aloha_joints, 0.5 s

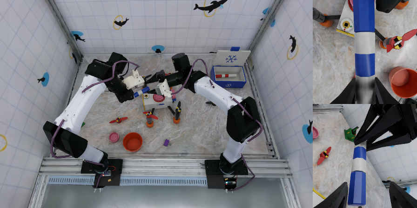R joints 34 102 83 -16 -59 -89, 302 71 263, -12 94 -31, 49 33 81, 47. L joints -24 86 93 -81 12 35, 265 152 246, 17 -30 -94, -86 -51 1, 20. Camera -172 14 950, 49 2 -87, 1 -100 -2
[-0.425, 1.505, 1.624, -1.406, 0.203, 0.603, 0.21, 0.588, 1.787, 1.452, -0.275, -1.033, -1.553, 0.51]

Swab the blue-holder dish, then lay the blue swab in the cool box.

[-0.425, 1.505, 1.624, -1.406, 0.203, 0.603, 0.00, 0.601, 1.812, 1.425, -0.225, -1.004, -1.511, 0.52]
